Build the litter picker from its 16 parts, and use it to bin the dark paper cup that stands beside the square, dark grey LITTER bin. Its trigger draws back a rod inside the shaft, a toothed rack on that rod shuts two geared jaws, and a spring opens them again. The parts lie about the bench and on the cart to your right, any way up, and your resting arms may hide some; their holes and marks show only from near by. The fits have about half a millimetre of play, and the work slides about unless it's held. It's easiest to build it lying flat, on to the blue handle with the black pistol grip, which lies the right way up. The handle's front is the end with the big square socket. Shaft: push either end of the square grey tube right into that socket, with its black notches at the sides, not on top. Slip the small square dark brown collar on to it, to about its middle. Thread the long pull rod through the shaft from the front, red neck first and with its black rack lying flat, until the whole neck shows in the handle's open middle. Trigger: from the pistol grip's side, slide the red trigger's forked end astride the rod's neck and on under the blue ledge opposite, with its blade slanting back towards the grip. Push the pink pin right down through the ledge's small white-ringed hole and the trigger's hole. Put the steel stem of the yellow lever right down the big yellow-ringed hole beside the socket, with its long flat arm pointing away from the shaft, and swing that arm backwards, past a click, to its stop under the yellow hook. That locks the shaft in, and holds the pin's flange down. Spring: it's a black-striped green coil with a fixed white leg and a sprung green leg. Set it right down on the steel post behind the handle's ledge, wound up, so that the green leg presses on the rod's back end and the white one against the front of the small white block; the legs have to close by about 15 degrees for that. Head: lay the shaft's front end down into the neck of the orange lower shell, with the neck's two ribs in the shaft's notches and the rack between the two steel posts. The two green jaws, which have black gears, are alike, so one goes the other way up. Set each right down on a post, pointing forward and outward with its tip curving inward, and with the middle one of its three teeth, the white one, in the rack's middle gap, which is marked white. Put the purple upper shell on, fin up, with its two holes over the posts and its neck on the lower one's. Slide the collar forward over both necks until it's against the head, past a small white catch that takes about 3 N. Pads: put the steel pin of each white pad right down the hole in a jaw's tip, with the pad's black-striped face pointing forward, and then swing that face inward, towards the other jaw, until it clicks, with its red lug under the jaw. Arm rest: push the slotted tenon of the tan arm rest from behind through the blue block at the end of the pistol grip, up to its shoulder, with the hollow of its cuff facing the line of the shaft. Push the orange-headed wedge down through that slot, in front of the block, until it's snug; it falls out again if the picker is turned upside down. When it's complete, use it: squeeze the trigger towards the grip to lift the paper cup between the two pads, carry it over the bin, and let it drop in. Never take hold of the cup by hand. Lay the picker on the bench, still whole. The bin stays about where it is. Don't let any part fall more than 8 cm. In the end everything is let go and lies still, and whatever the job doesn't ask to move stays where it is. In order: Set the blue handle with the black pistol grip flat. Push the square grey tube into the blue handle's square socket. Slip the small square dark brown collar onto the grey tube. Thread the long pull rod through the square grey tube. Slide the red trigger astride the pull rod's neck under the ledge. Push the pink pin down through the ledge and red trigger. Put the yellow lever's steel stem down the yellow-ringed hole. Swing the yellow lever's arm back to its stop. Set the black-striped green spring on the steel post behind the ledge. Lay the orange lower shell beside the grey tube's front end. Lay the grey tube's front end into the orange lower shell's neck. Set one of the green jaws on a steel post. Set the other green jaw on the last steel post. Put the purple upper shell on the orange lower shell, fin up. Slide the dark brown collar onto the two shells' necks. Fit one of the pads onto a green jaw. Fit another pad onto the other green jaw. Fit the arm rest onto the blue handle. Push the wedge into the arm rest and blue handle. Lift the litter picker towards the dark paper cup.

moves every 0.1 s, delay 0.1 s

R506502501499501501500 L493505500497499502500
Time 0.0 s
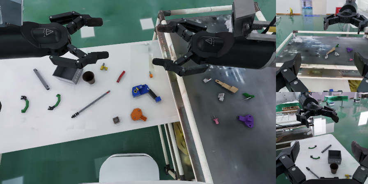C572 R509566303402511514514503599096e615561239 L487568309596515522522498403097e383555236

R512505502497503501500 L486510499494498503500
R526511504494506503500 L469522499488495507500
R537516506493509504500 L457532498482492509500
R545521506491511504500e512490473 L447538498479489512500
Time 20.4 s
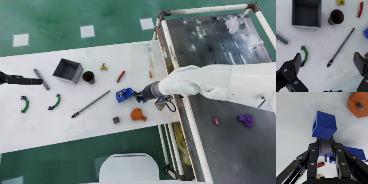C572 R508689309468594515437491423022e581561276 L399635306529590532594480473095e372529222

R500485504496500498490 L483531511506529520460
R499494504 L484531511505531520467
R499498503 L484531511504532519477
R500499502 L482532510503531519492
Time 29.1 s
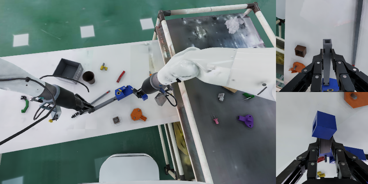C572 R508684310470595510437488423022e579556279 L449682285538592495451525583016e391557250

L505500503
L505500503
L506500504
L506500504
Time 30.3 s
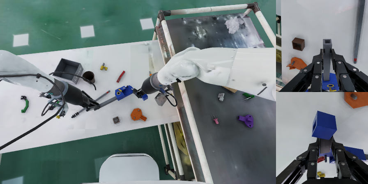C572 R508684310471595510437488423022e579556279 L456682289538592495451525583016e395559254

L505500503
L504501502
L504500502
L503500502
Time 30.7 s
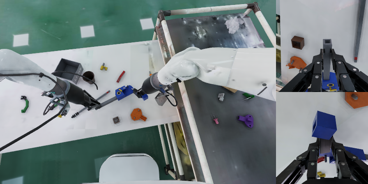C572 R508684310471595510437489423022e579556279 L457682290538593495451525583016e396559255

L502500502
L502500501
L502499501
L502499501
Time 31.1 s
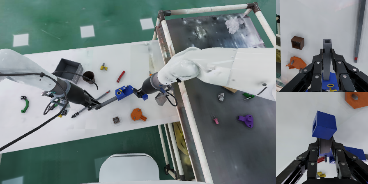C572 R508684310471595510437489423022e579556279 L457683290537593494451525583016e396560256

L502499501
L502499501
L502499501
L502499502
L502499502
L502499501
L501499501
L500500500500500500514
L499500498500500500512
L499500498500500500510
R504501503 L494502496
R505501503 L493502497
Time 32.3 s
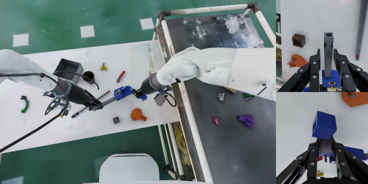C572 R507684310470595510437488423022e579556279 L459682290538592495451525584026e396560256

R504501502 L493502498
R502500501 L493502498
R502500501 L493502498
L495501498
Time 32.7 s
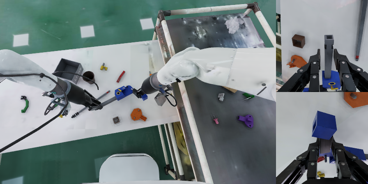C572 R507684310470595510437488423022e579556279 L458682290538592495451525584026e396559255

L496501499
L498501499
hold
hold
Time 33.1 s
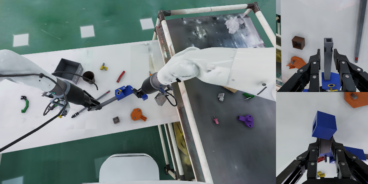C572 R508684310470595510437488423022e579556279 L457682290538592494451525583026e396559255

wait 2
L498496500
L496491501
L494483502499498501500
L494477502498495501500
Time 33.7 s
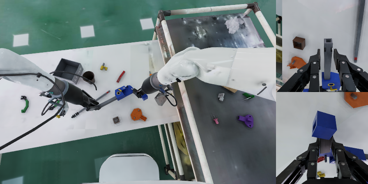C572 R508684310470595510437488423022e579556279 L456680289537593494450525583026e395558255

L496478498494487502500
L499481494491479504500
L505487492488474506500
L507491490485471506500
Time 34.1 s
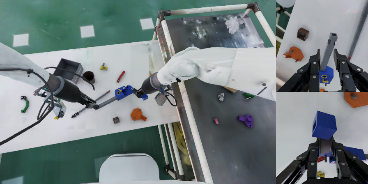C572 R508684310470595510437488423022e579556279 L455672288535593493430531564026e392554256

L510494489485470505521
L511494488485469505521
L510499487485468504521
L511503489486467503511
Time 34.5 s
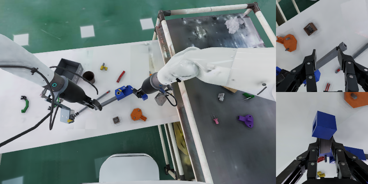C572 R508684310470595510437488423022e579556279 L458670284532594488407534517045e394553259

L512509488486465501506
L513512490487465500500
L511515490487463499500
L510515491488462497500
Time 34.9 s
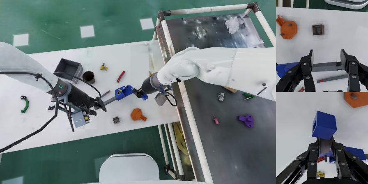C572 R508684310470595510437488423022e579556279 L463673279537592487412530462053e394557255

L509516490488462495500
L509516490488461494500
L510516491488460493500
L510515491488460492500
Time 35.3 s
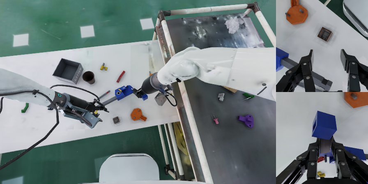C572 R508684310470595510437488423022e579556279 L467680276549587495450523417053e390561243

L510515491488460490500
L509515491489460489500
L506515492489461490500
L506514492489463491500
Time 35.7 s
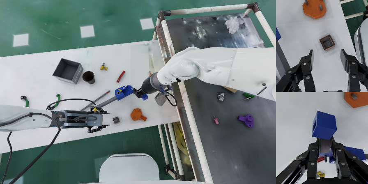C572 R508684310470595510437488423022e579556279 L471686272559580512506511401053e387566226

L505510496493473494500
L507506496496483495500
L505501502499492497500
L502501501499497499500
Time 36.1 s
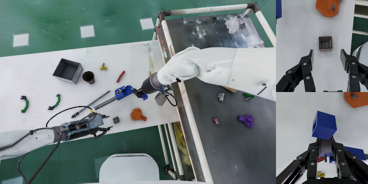C572 R508684310470595510437488423022e579556279 L472690269559577525538500407053e388568214

L501500503
hold
hold
hold
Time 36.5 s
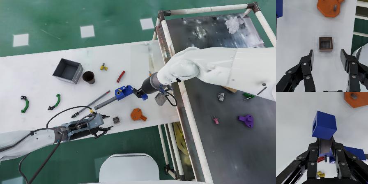C572 R508684310470595510437488423022e579556279 L473690270559577525540500408053e389569214

hold
L503504501
L506507502
L510512503
L511513504
L509510502
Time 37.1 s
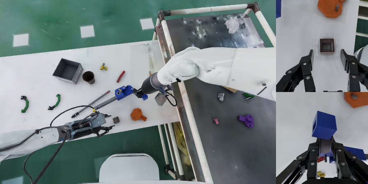C572 R508684310470595510437488423022e579556279 L475693271559577526540500408053e391572215

L507508501
L506508501
L506507501
L505506501
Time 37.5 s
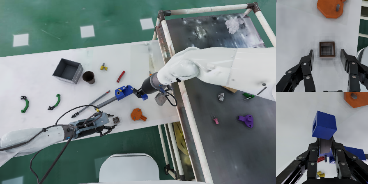C572 R508684310470595510437488423022e579556279 L478696272559577525540500408053e394575216

L503504500
L504504501
L504505503
L504505502
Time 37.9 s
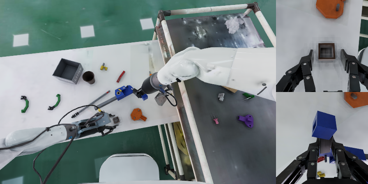C572 R508684310470595510437488423022e579556279 L479698273559577525540500408053e396577216

L502503501500500500460
L501501501500500500460
L500500501500500500460
L500500500500499500469
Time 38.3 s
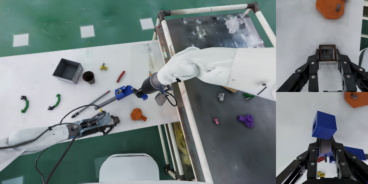C572 R508684310470595510437488423022e579556279 L480699273559577525539500408031e397578217

L500500499500499500469
L500500499500500500469
hold
hold
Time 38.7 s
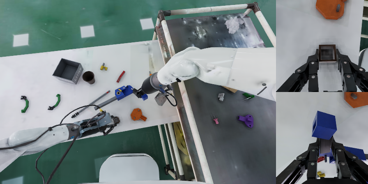C572 R508684310470595510437488423022e579556279 L480699273559576526540500408031e397578216

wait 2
R499498500497503501490 L496496499501503501490
R499496499495506502490 L493491498503507502490
R497490500490514504490 L486480496506516504490
R496486499486520505490 L481472494509522505490
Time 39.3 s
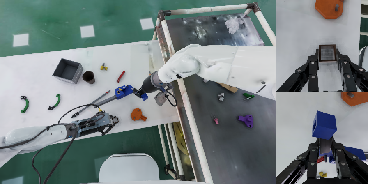C572 R508683310469595507432483429022e579556280 L478696273560577523533504406031e394575217

R496484501483524505490 L475467495513526505490
R494483499481524505490 L474465492514528504490
R493482499481524505490 L474462493514527502490
R491482498481525504490 L474461494516526501490
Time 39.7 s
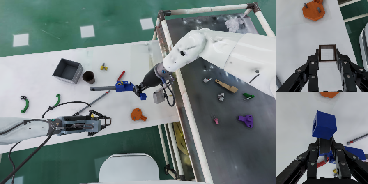C572 R507677310464593495415464461022e576554281 L469683270562577515494523403031e386565219

R492482498480525504490 L474461494517525500490
R492482498481524504490 L475462492518525500490
R490482497482525503490 L474462493520524500490
R490482497482525503490 L474463492522524499490
